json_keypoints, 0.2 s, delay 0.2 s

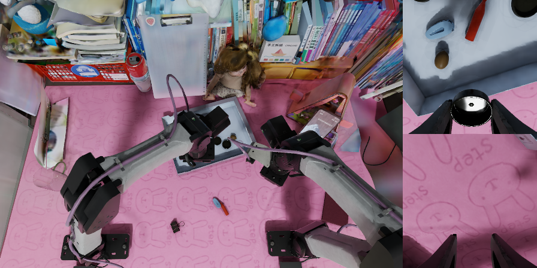R 206 -229 94, 0 -1 -100, 83 -56 0, 29. L 264 -3 86, 3 -4 -100, -4 -100 4, 31. Camera 48 -6 822, 37 -1 -93, -2 -100 0
{"right": {"points": [205.9, -228.3, 214.4, 185.5, -215.4, 94.3, 226.2, -243.2, 94.6]}, "left": {"points": [259.6, 2.3, 205.4, 262.7, -28.4, 86.6, 264.9, 22.6, 84.5]}}

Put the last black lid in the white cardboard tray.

{"right": {"points": [176.0, -161.8, 197.0, 158.1, -145.5, 77.0, 194.4, -178.0, 77.0]}, "left": {"points": [331.4, -4.1, 193.1, 330.6, -23.1, 73.0, 332.3, 15.2, 73.1]}}
